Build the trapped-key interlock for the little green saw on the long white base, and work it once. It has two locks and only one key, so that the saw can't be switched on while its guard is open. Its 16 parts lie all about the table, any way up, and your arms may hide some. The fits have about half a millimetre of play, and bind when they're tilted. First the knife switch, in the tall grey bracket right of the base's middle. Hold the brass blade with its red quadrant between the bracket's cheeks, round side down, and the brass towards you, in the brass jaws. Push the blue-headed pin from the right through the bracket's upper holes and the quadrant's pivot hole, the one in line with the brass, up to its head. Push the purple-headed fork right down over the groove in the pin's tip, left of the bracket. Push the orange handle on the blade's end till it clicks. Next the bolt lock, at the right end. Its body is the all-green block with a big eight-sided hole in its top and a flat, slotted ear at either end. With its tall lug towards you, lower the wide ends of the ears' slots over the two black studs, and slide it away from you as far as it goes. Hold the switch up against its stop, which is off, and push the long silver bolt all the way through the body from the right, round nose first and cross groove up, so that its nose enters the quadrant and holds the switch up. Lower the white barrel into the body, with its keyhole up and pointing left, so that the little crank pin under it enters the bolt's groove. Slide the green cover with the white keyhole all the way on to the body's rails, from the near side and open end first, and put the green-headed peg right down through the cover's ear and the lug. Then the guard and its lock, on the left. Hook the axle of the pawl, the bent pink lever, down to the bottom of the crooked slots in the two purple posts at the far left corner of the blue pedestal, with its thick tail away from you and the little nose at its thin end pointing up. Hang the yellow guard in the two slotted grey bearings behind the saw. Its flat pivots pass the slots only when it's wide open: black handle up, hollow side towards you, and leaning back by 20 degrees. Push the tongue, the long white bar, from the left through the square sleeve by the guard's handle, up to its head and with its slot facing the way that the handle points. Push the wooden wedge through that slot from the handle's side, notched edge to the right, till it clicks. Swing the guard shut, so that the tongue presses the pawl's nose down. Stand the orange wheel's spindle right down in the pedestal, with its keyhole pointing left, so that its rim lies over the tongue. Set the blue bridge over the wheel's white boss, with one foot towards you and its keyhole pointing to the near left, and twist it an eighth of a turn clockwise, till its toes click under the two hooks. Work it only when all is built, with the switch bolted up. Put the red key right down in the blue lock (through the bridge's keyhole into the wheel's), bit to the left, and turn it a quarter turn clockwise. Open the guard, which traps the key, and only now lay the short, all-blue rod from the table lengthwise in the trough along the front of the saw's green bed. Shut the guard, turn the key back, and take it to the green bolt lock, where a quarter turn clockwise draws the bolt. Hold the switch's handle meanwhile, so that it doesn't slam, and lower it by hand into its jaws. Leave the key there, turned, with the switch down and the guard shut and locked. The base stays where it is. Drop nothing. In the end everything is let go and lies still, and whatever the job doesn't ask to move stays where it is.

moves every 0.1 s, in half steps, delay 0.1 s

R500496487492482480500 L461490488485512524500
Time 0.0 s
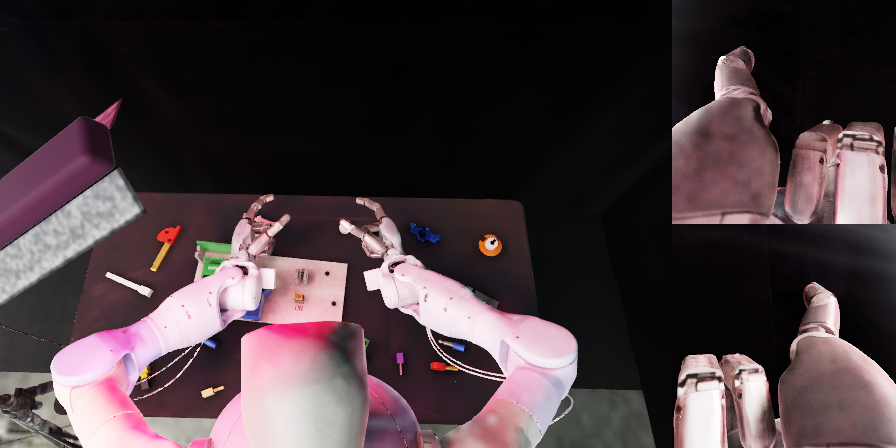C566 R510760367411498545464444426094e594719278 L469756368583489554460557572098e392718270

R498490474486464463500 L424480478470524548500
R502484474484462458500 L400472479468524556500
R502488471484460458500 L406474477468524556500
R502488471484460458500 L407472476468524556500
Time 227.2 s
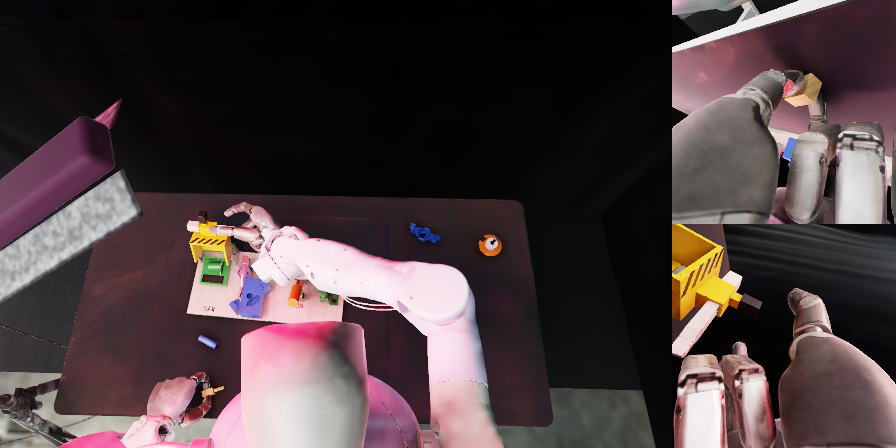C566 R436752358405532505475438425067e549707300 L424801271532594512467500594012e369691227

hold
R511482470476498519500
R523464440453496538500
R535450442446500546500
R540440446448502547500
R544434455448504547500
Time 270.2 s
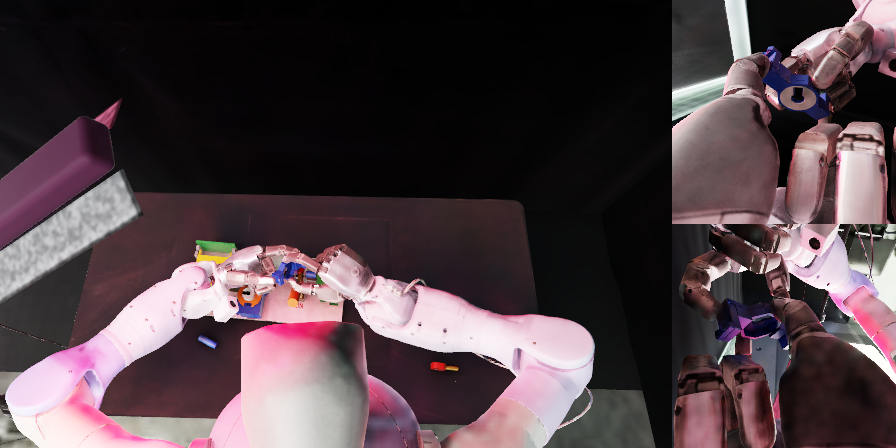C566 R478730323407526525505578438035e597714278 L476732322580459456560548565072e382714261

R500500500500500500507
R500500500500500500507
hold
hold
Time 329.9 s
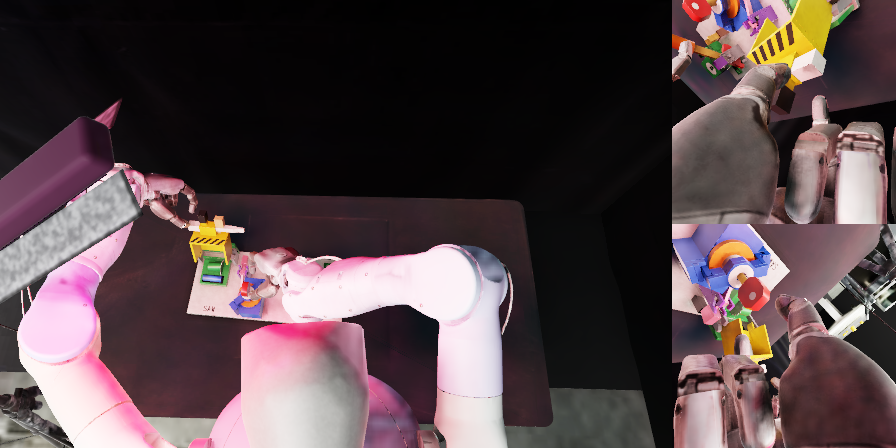C566 R455762327456589489502488401045e547670299 L412759367525591468503533594033e394689282

L506502501
L506502501
L506502501
hold
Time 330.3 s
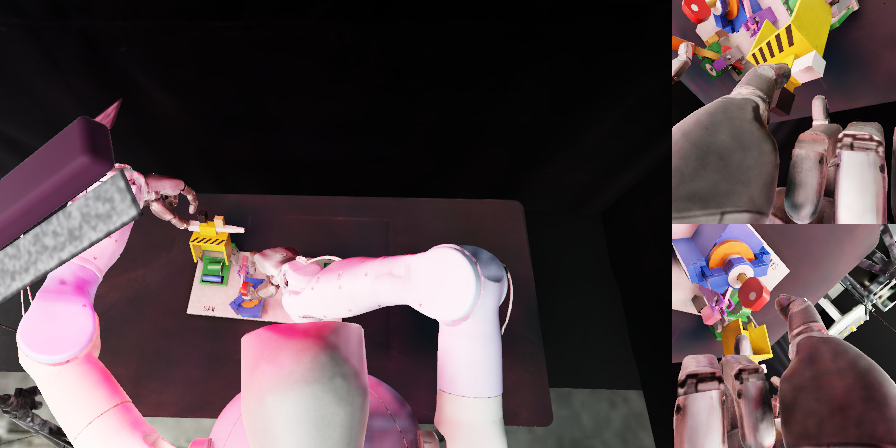C566 R455762327456589489502488401045e547670299 L412759367525591468504532595033e394689281

hold
hold
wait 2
L503514499
L505526496498500499500
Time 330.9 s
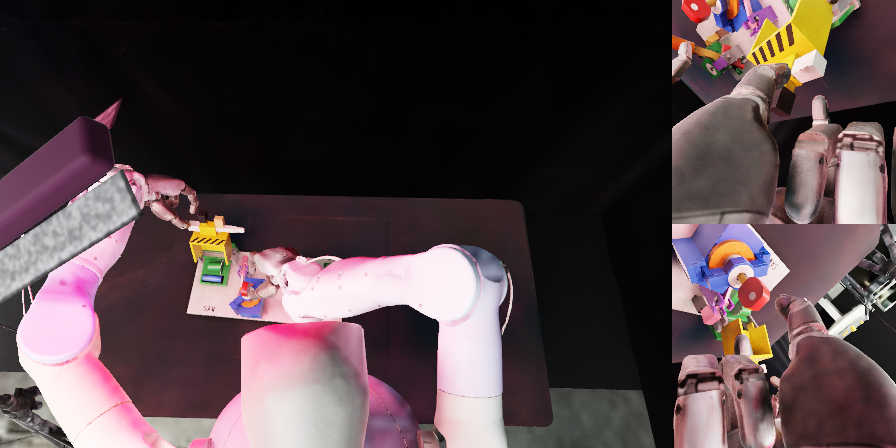C566 R455762327456589489502488401045e547670299 L412760367525591468504532595033e394690281

L506528494
L503524495
L502514496
L501504498
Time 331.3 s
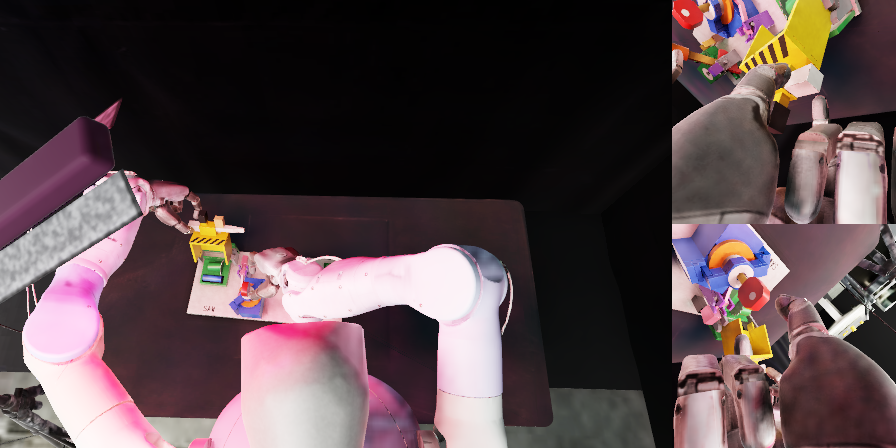C566 R455762327456589489502488401045e547670299 L413765366525591467504533594033e394692281

L500498496504498497500
L498496490507496495500
L496496486514496491500
L496494482515496488500
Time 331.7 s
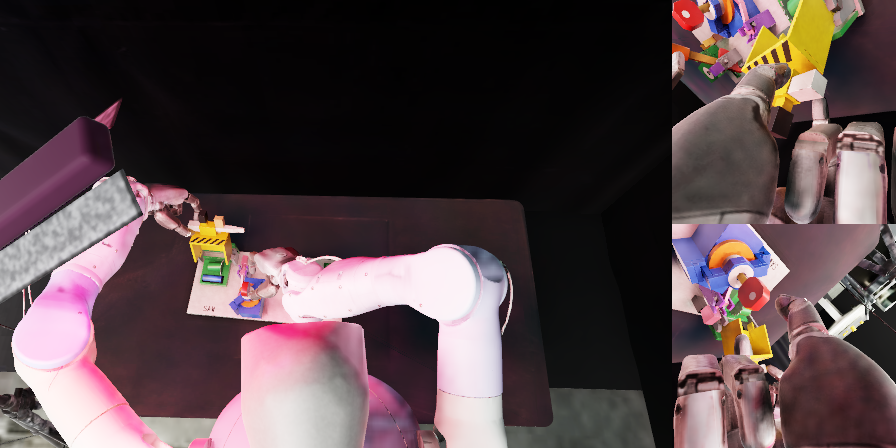C566 R455762327456589489502488401045e547670299 L413765364528592471504529596033e390692278

L492496476518494487500
L492496473521492486500
L491498470522490484500
L491500470522488484500
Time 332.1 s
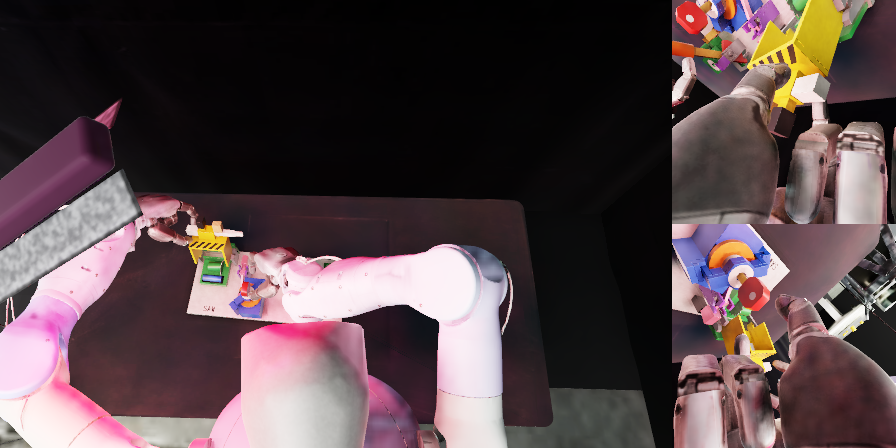C566 R455762327456589489502488401045e547670299 L413764359539591486502514599033e381692267

L487504468520478488509
L483508468519472490509
L481512467522470489512
L479514466522468489508
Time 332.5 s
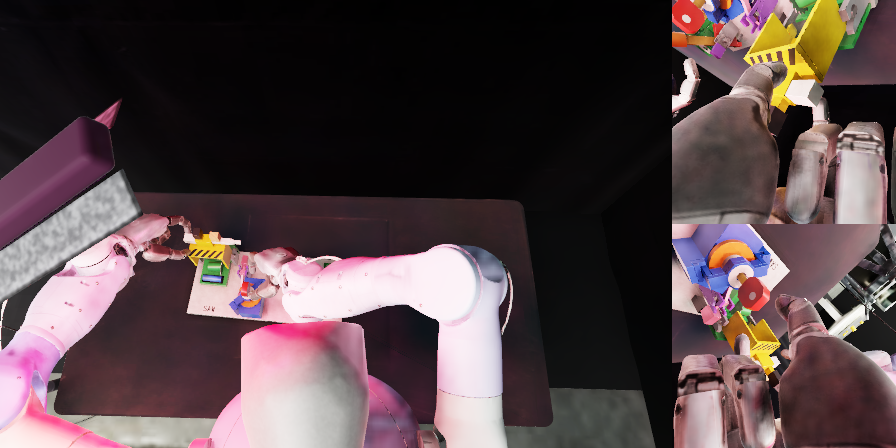C566 R455762327456589489502488401045e547670299 L410765353547588508486498599041e374693253

L481520463518470487505
L486522463517474484500
L487526464516476483500
L489530465515476485500
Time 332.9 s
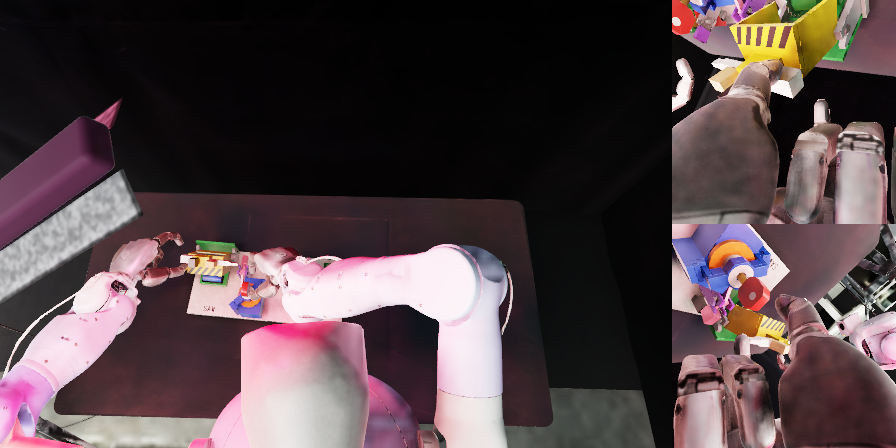C566 R455762327456589489502488401045e547670299 L407769345552579531465487593047e371694243

L490532468513478489500
L491534470511480492500
L493532474510484498500
L496532478507486504500
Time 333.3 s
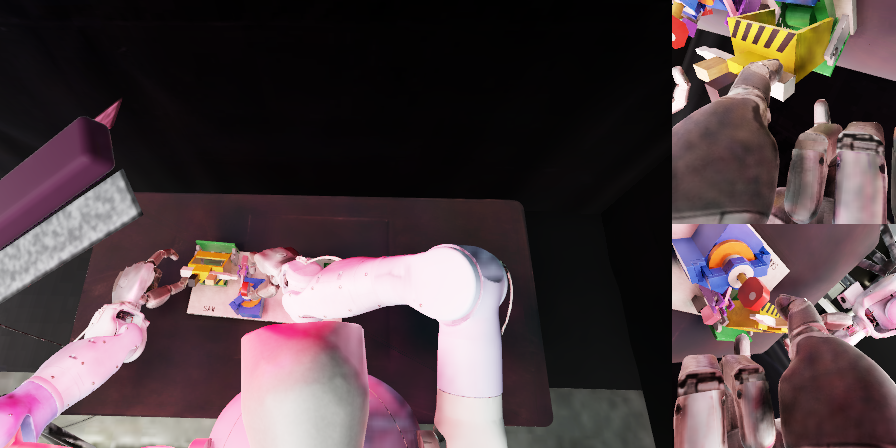C566 R455762327456589489502488401045e547670299 L405775339552572547450481585047e370696240

L498532483504486505500
L499530486504488505500
L498528490504488500500
L497530492505486496500
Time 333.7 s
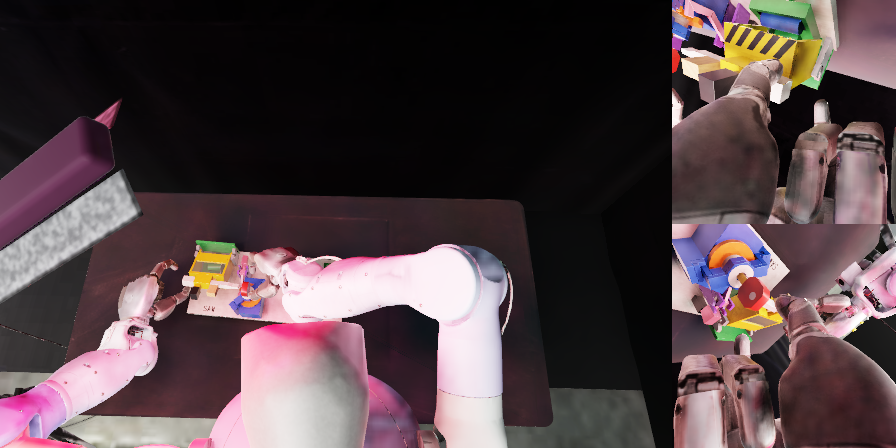C566 R455762327456589489502488401045e547670299 L404782335545571555443476578047e371699242

L497528492504486493500
L498524495504486493500e503536486
L497520496504488493500
L496524491502490492500
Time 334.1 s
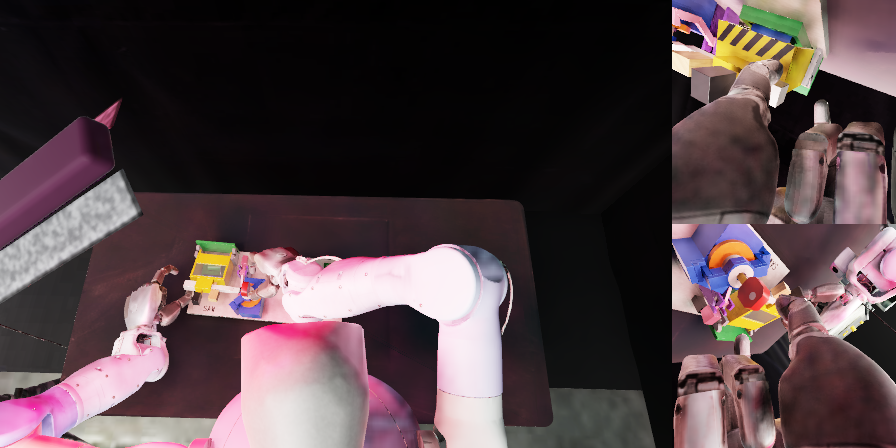C566 R455762327456589489502488401045e547670299 L404787334542567561434476571047e372705242

L498520495501492494500
L500516496500492496500
L498512499500494496500
L498512499502494496500
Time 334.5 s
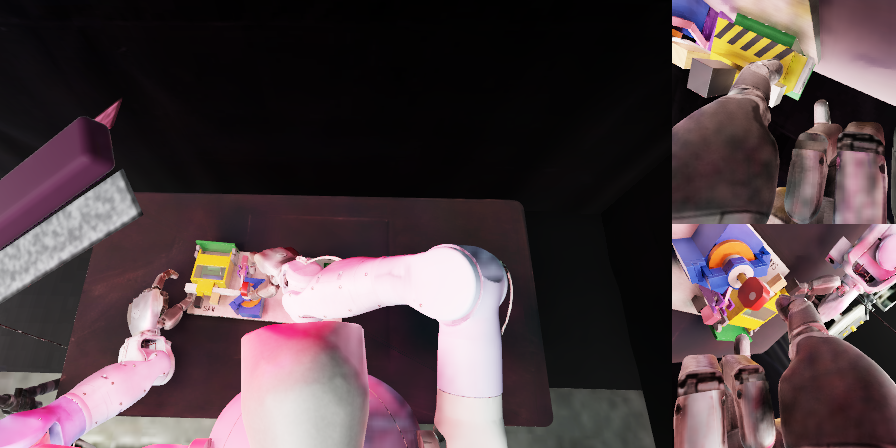C566 R455762327456589489502488401045e547670299 L403790333541564565429478567047e373711238

L498506495
L500504487
L499500484
L497500480
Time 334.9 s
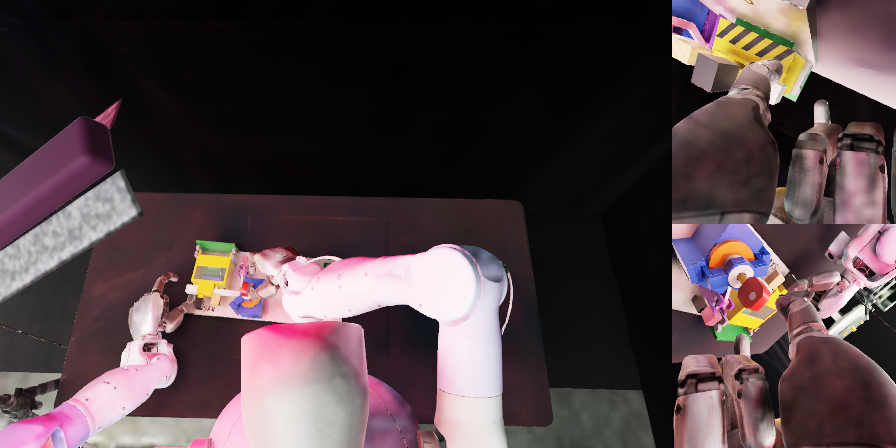C566 R455762327456589489502488401045e547670299 L403791332540563566427478565047e374714235

L498502487
hold
hold
hold
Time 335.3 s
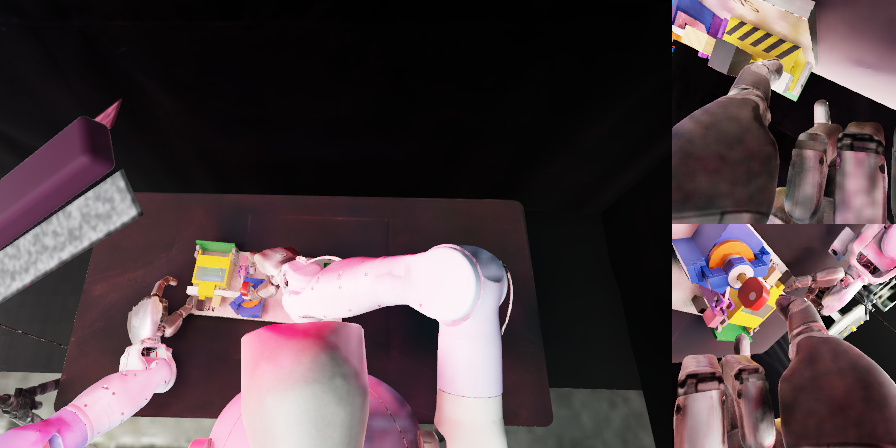C566 R455762327456589489502488401045e547670299 L403791330540563566427478565047e373713233

hold
R497506501 L497488492
R495510502 L496476486
R493514501 L482474475488496496500
R493514501 L472474467479494493500
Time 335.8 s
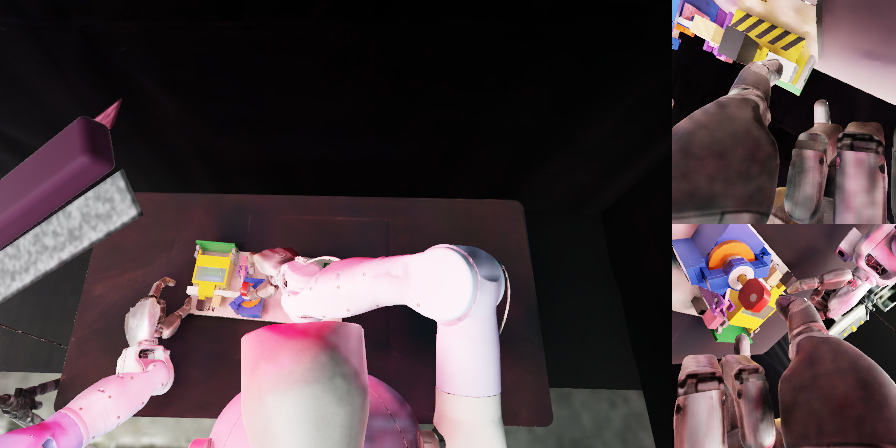C566 R454764327456589489502488401045e546671299 L402788328540564565427480565047e372711232

R493514501 L491488486497500501500
R492514503 L515502506517506507500
R495508502 L518506505512504502500
L504504500
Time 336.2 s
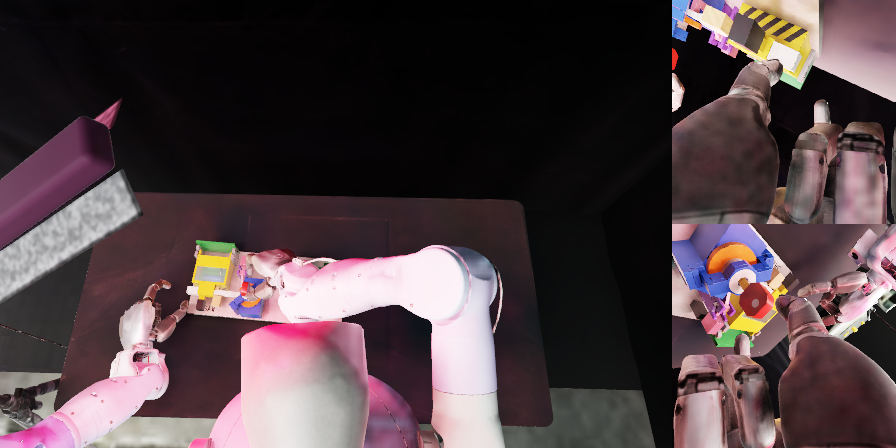C566 R453766327456589489502488401045e544673300 L402786326540564566427479565047e371708230

hold
hold
hold
R496514498501500503500
R493528496502500505500
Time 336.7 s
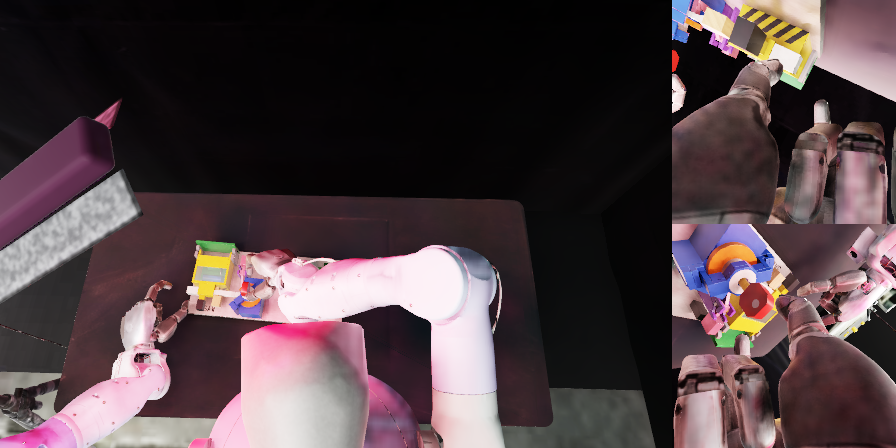C566 R452767327455589489502489401045e544674300 L402786326541563566427479565047e372709229

R489532494
R487530495
R486524497
R488520498
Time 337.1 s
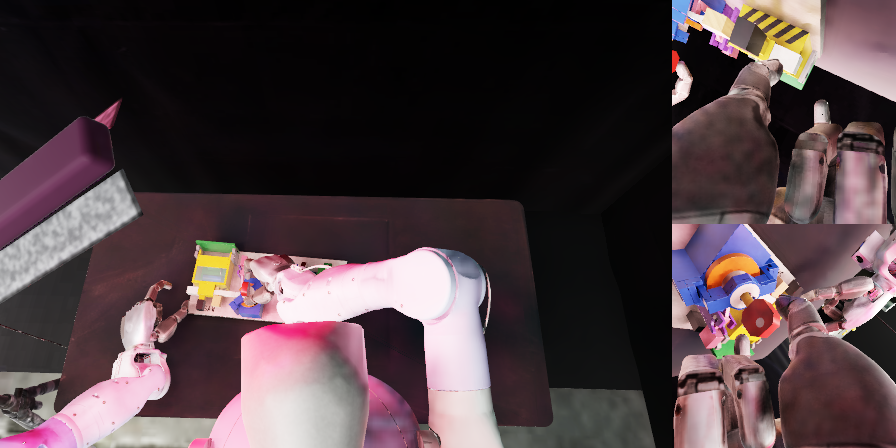C566 R450773326454588489502489401045e541679301 L402786326541563566427479565047e372709229

R492512498
R496504500
R497500501500500500490
R497500501500500500490e508510502
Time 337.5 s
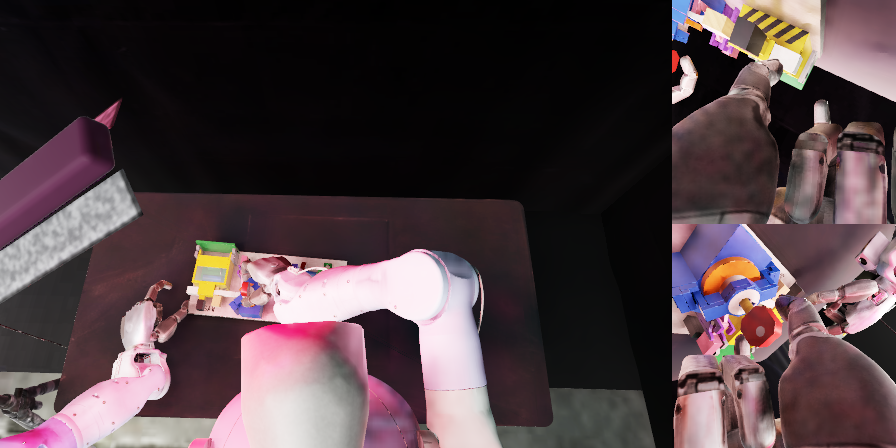C566 R448775326454588489502489401042e539681301 L402786326541563566427479565047e372709229

R498500499500500500462e508510502
R502500501500502500466
R502500501501502498471
R502500501501500498471
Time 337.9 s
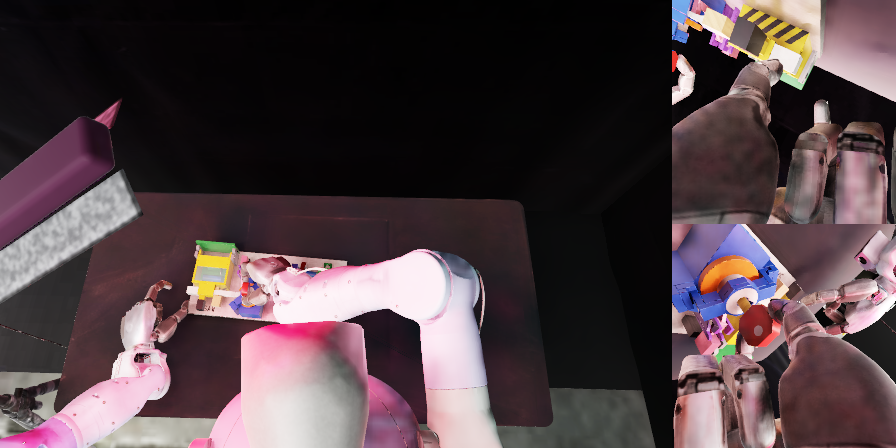C566 R448775326453588490502490401031e540682301 L402786326541563566427479565047e372709229

R502500501500500500471
hold
hold
hold
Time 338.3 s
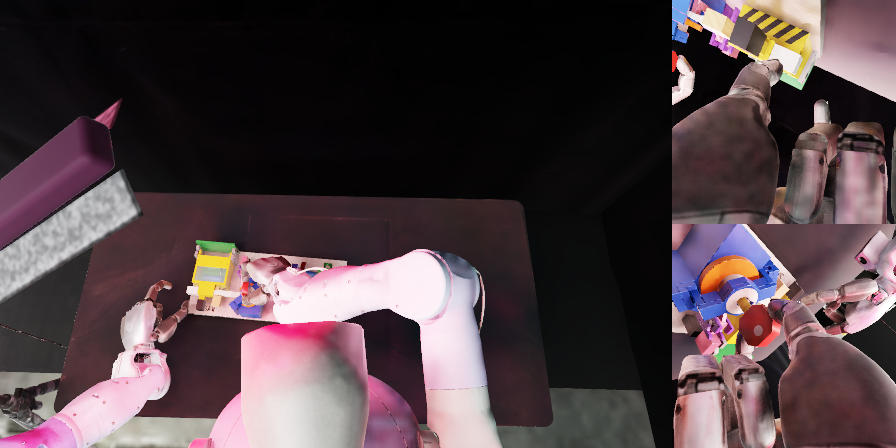C566 R448775326453588490502490401031e540682301 L402786326541563566427479565047e372709229

hold
R500500500499490497490
R500500500497480496490
R500500500499468497490
R500500500501460498490
R501500503505452496490e514518503
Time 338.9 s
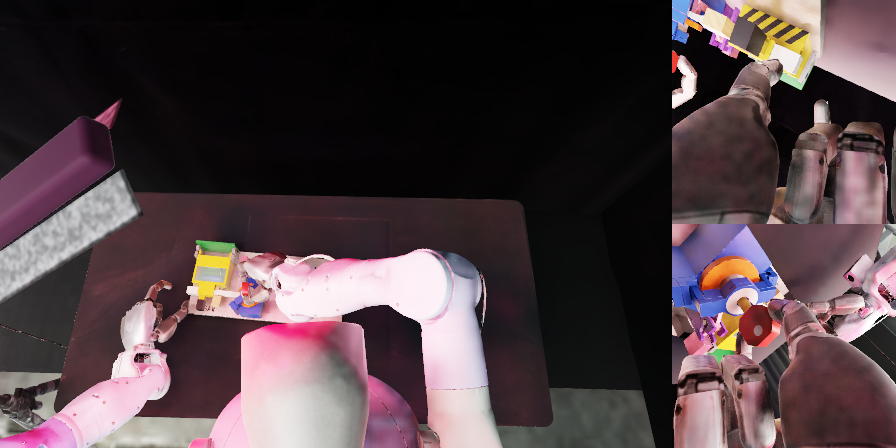C566 R448775326458589481520489403031e541682301 L402786326541563566427479565047e372709229

R501500503508444493490e507522504
R501500503521446486490
R499500502537448481490
R499498502536440478490
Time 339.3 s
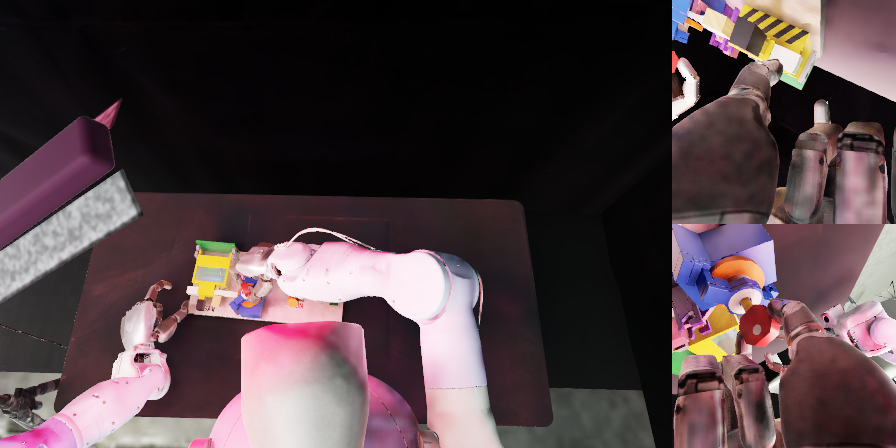C566 R448775326474594479556497417031e539683301 L402786326541563566427479565047e372709229

R499498502533432477490e471500496
R499498502531434480490e480510499
R499500502527438483490
R499500502527444487490
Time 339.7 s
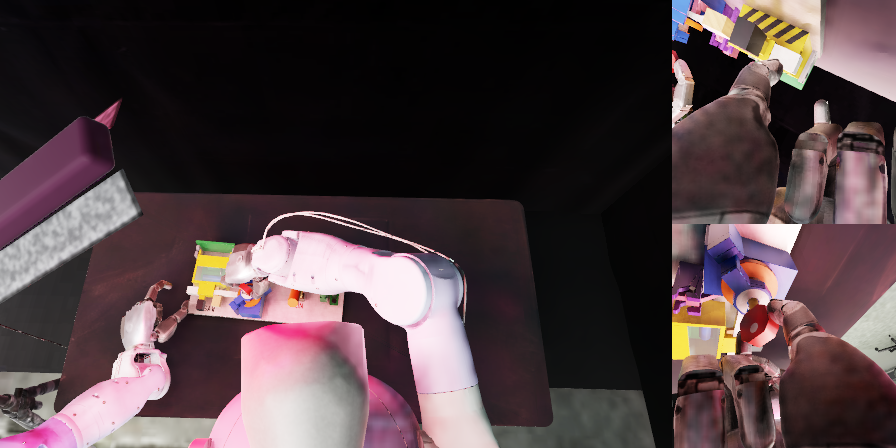C566 R448775327495600496589502454030e533681300 L402786326541563566427479565047e372709229

R497500501527448492490
R497500501523454494490e504516505
R497500501520460497490
R500500500510480498490
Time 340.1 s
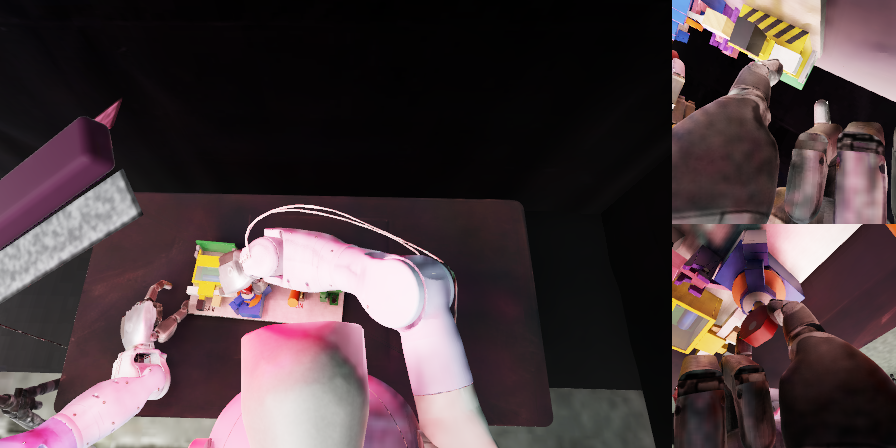C566 R448775327500599515599502490030e530682299 L402786326541563566427479565047e372709229

hold
hold
hold
R500498500498498499490
R500496500495496497490
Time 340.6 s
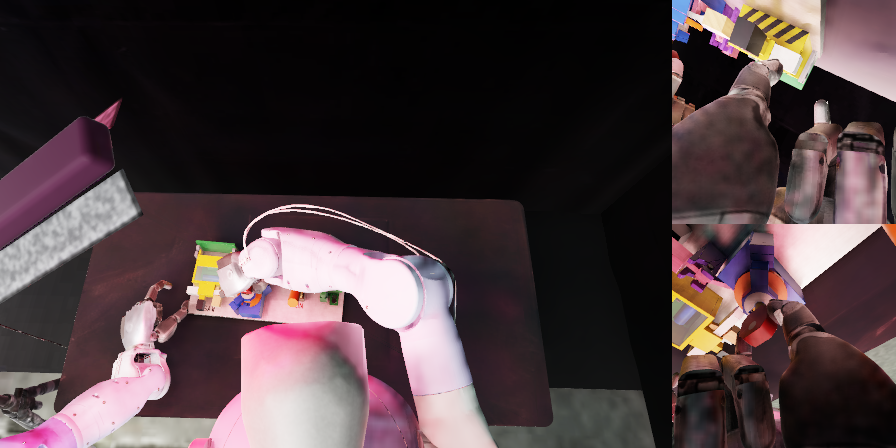C566 R448775327499599517600501495030e530682299 L402786326541563566427479565047e372709229

R500494500
R501494498e520518506
R501494498e525522509
R500494500
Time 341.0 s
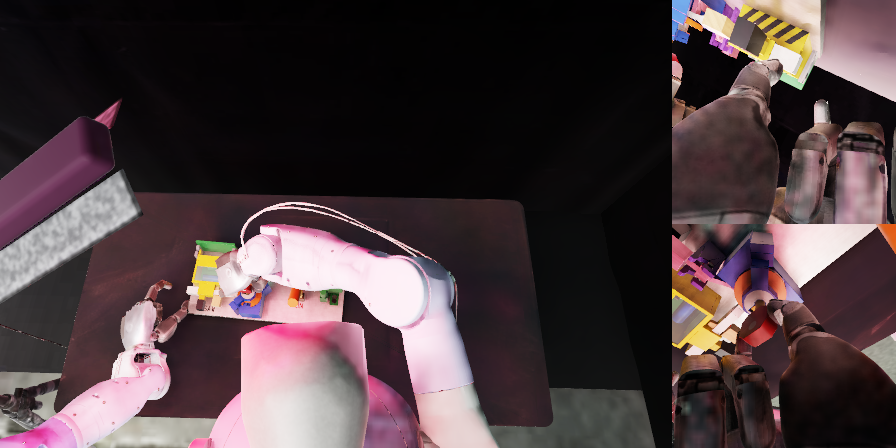C566 R448774327500599516600500497030e531684300 L402786326541563566427479565047e372709229

R500492500
R500492500
R500492500e514512503
R501494498e518516505
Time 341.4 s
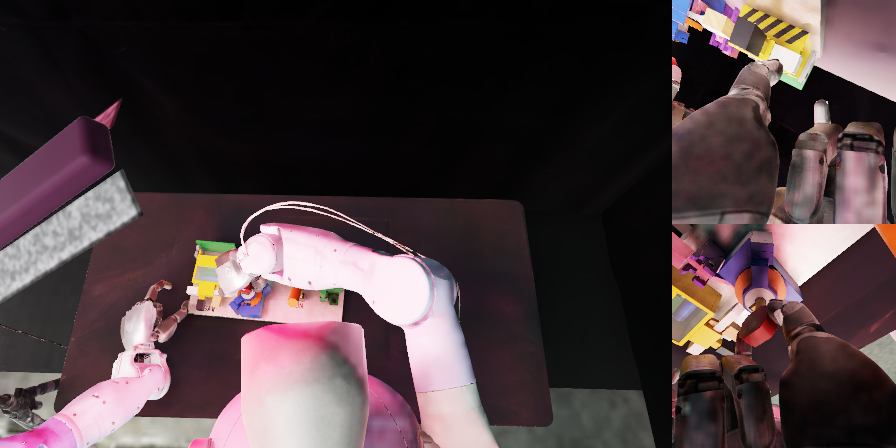C566 R448772327500599516600500497030e533685300 L402786326541563566427479565047e372709229

R503496499
R500494500
R500492500
R501492498
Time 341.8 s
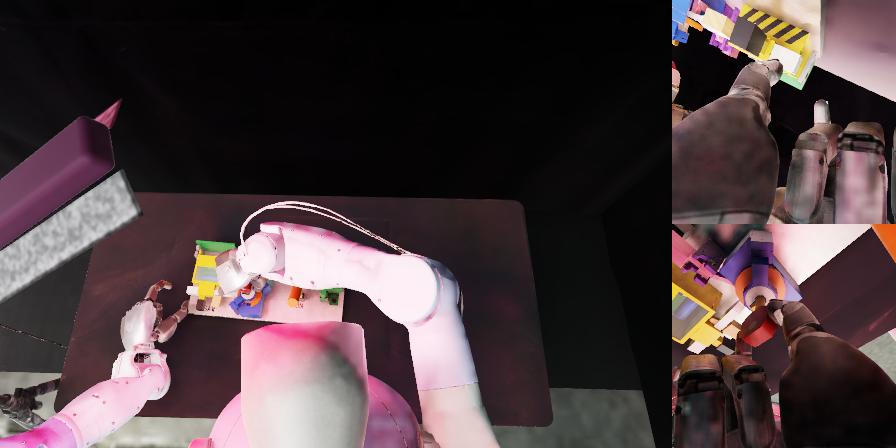C566 R448771327500599515600500497030e535687301 L402786326541563566427479565047e372709229

R501492498e512510502
R500492500e512512502
R501494498
R501494498
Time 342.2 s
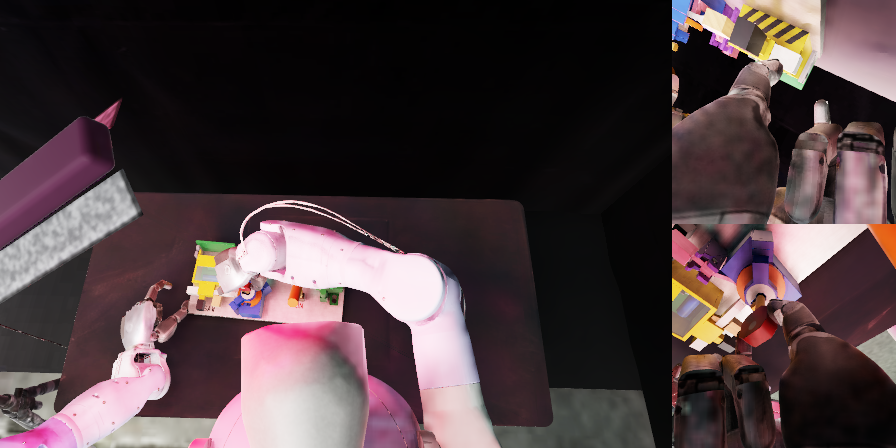C566 R448770327500599515600500497030e536688301 L402786326541563566427479565047e372709229

R500492500
R500492500
R499496497
hold
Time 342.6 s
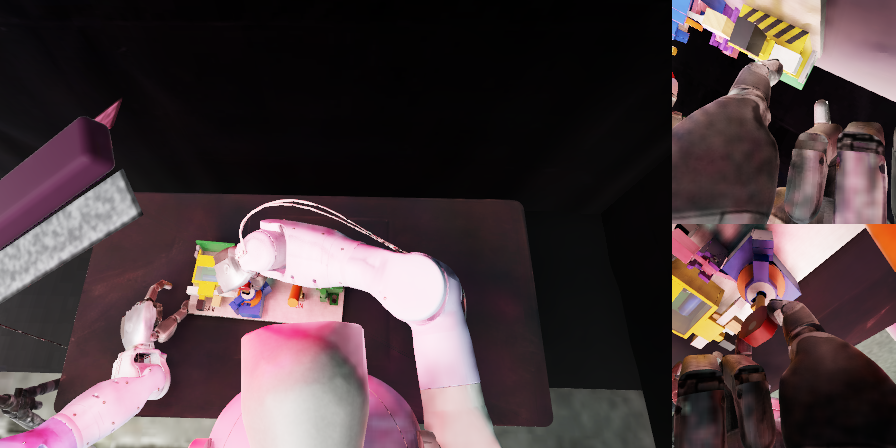C566 R448768327500599516600500497030e537687301 L402786326541563566427479565047e371707229

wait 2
R514488503 L515478485479520509500
R528480506 L529454470458540519500
R535476507 L547454457460548520506
R533476506 L571466447467550516506
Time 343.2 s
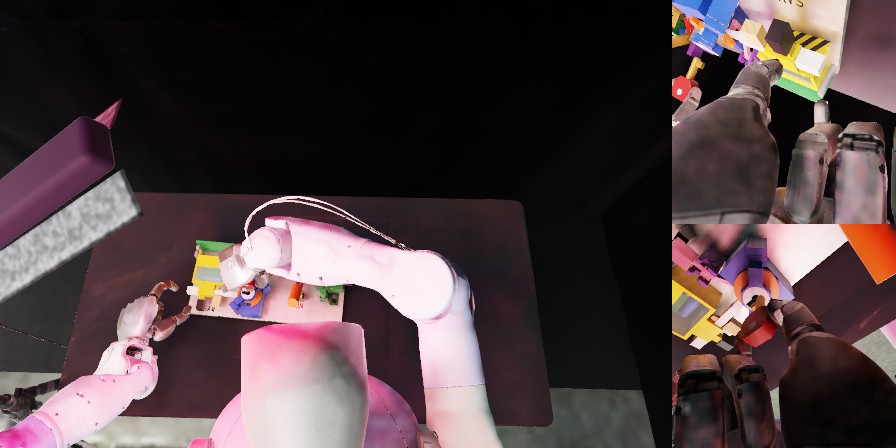C566 R452766328500599515600500497030e540685301 L408781321546577544443488582048e369696229

R534478509 L583478446474548511506
R535480507499502502490 L587486451480546508500
R537482506 L593490452486546504500
R537484508 L596492456490544502500
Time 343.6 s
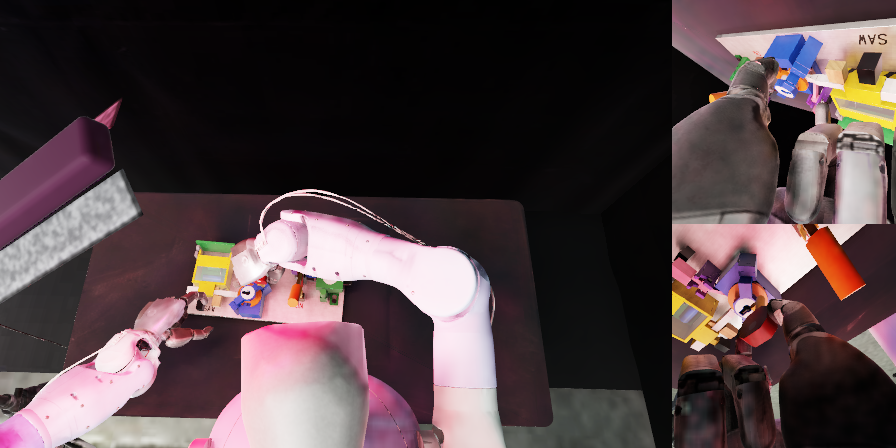C566 R460761329500599515600501496030e547681301 L426777310549586511477501597054e369689228

R537486508 L598496459491544500505
R537486508 L599496462494546499505
R539490507 L601498463496546498500
R541496508 L602500466498546499500
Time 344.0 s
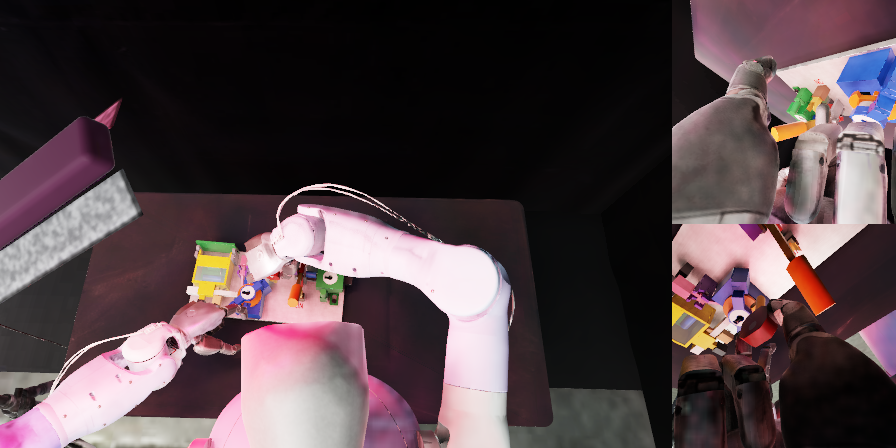C566 R467758331500599515600501496030e554678301 L447776301549587488511507599058e369697230

R541498508e523476492 L604502467503550504500
R541500508502500501490e518472491 L604502467503552506500
R538500509 L604508471507554513506
R538502509 L603516475513556518506
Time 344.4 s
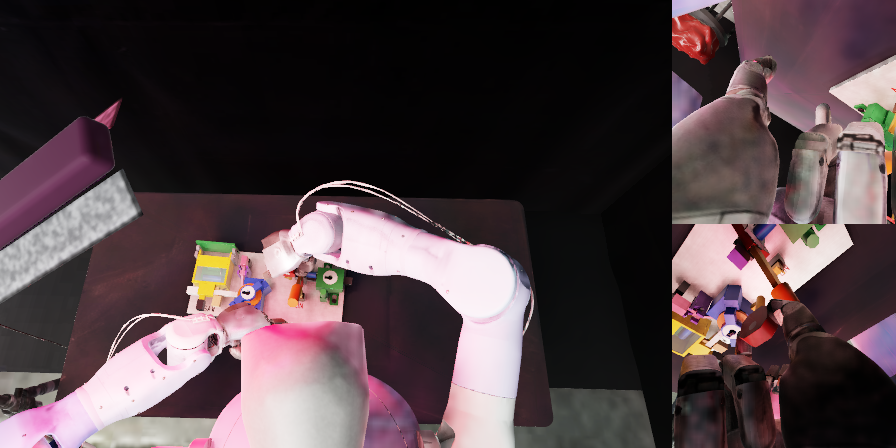C566 R476758333500599515600501496030e559675299 L469777293537589473547507588060e375713239

R539508507 L594522484521554525506
R539514507 L584526495526552532500
R537514506e512488495 L565528514532546537500
R537516506e508484493 L550528529539542538500
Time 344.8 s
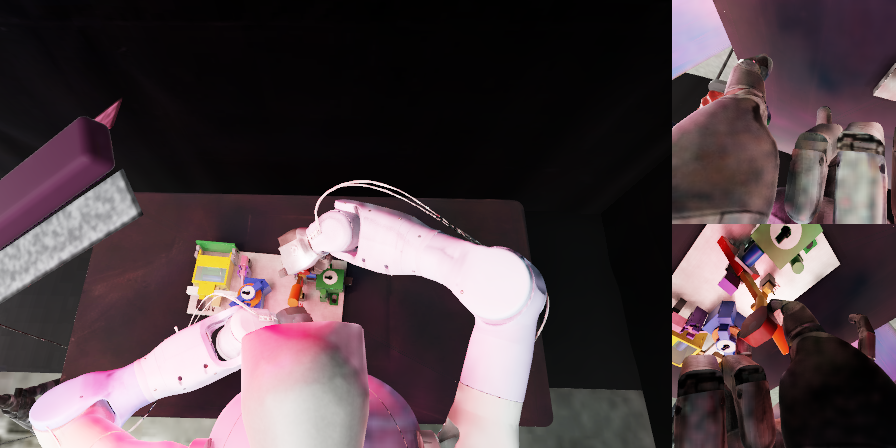C566 R485760334500599516600501496030e565674298 L487783291505598480576509564066e388727256

R535516507 L534524547546534538500e561478598
R535518507 L526518559551530536500e558442608
R533522506 L516506576556524536500
R533524506501500498490 L513496586557522533500
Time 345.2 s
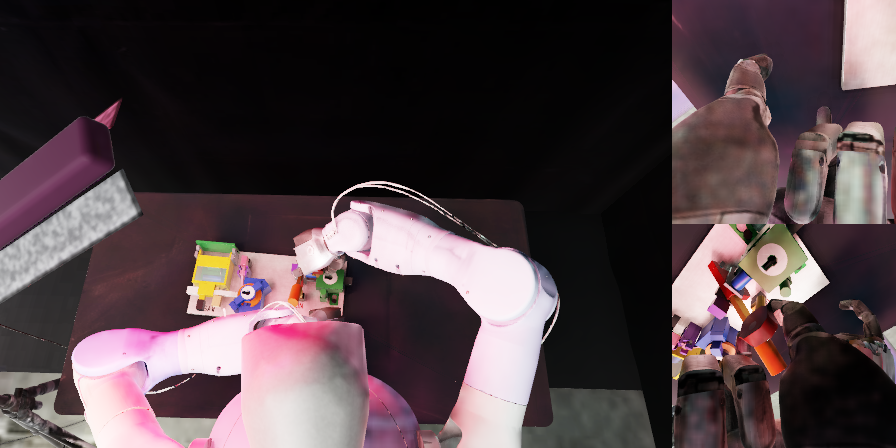C566 R492764336499599516600501496030e567673297 L493788302476596517587513548066e401721277

R533524506e501494498 L512482592559522529500e576402583
R533524506e499492497 L511470594562520528500
R518512505 L508480554535510514500
R504504502 L504494514508504502500
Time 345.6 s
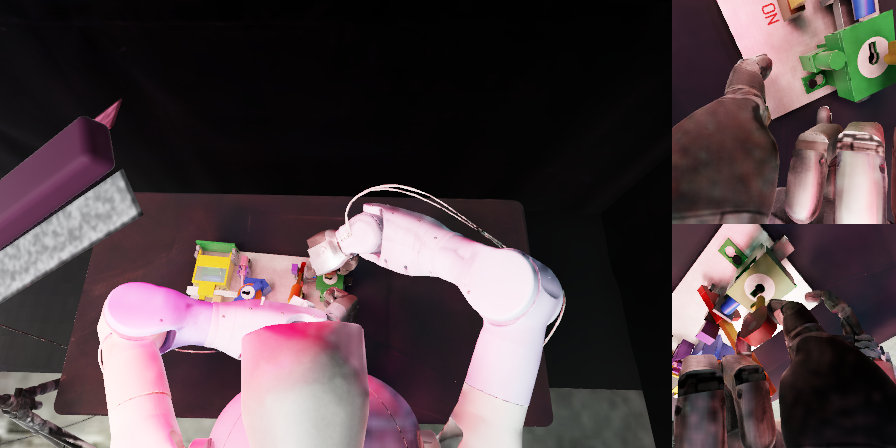C566 R499769337500599516600500495030e568673297 L495784320463574557590513541066e415705292

Le505490503
hold
hold
hold
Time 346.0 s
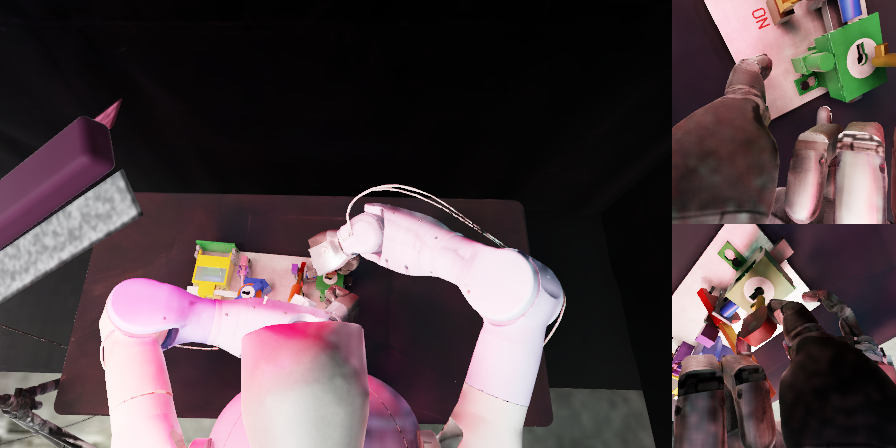C566 R499769337500599516600500495030e568674297 L496784321464573558591513540066e417703293

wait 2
R499510502
R498522504502500501490
R499516502
R500504500
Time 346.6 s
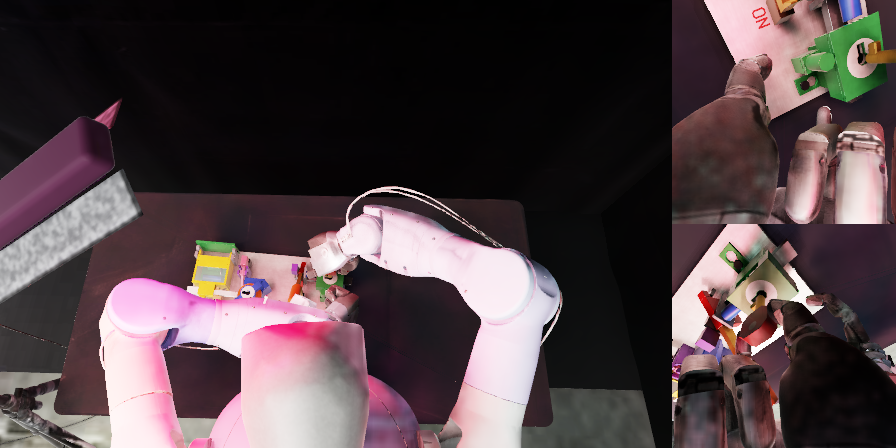C566 R499772338500599517600501496030e567675297 L496784321464573558591513540066e417703293

hold
hold
R500504500
R502506501
R502506501
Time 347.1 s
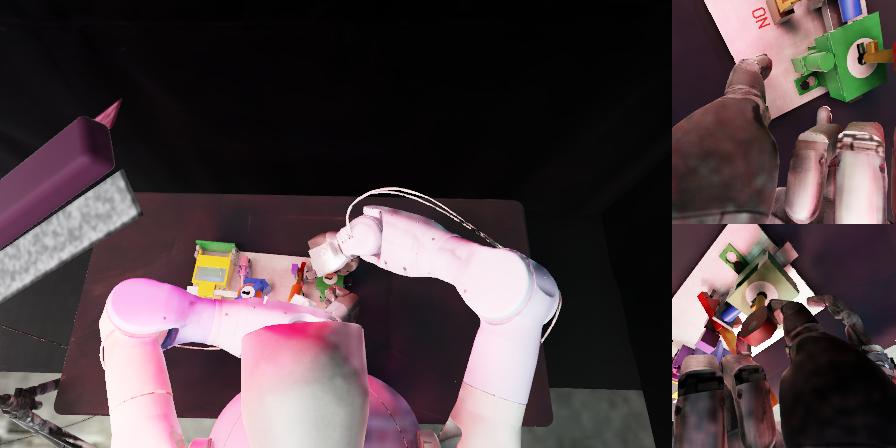C566 R498772338500599517600501495030e567675297 L496784321464573558591513540066e417703293

R500506500
R500508500e483490502
R500508500e480488503
R500506500
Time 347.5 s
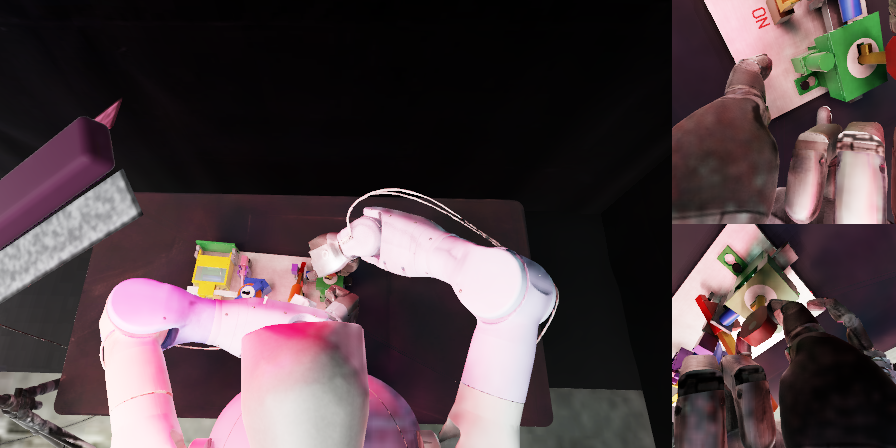C566 R499774338500599517600501496030e565675298 L496784321464573558591513540066e417703293

R500506500
R500506500
R500508500
R500500500
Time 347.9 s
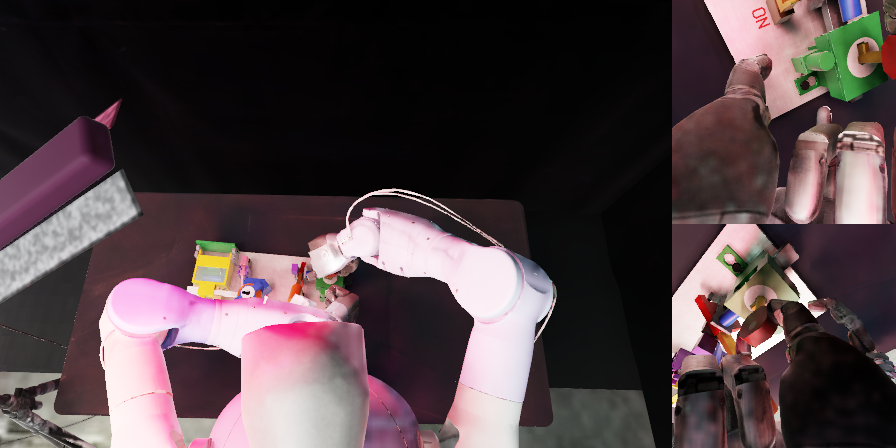C566 R498775338500599517600501496030e564675298 L496784321464573558591513540066e417703293

R500500500
hold
hold
hold
